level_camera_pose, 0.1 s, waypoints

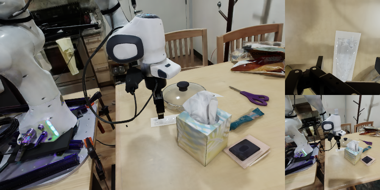R -4 421 534, -1 100 0, -5 0 100, 88. Camera 478, -9 53 84, 99 17 0
R499605383499600500495500600088

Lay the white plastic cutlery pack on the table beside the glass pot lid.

R500605383499600500494500600088
